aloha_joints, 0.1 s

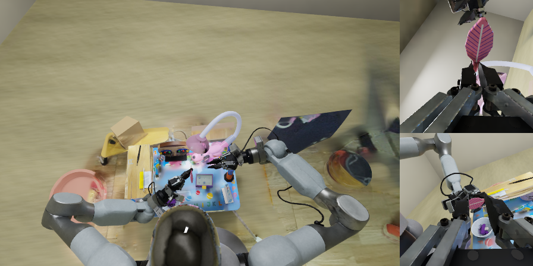R joints 1 22 -46 95 79 -10 -69, 389 -83 327, -12 99 -10, 91 7 -40, 20. L joints -11 -40 103 -109 18 6 -69, 394 0 264, 55 -77 31, -2 -39 -92, 7. Camera 42 -32 1288, 47 -2 -88, -7 -100 -1
[-0.193, -0.698, 1.793, -1.896, 0.306, 0.105, -1.201, 0.07, 0.020, 0.390, -0.806, 1.650, 1.385, -0.170, -1.200, 0.22]

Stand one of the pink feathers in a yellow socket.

[-0.077, -0.679, 1.770, -1.943, 0.126, 0.052, -1.244, 0.00, 0.020, 0.390, -0.806, 1.650, 1.385, -0.170, -1.200, 0.22]
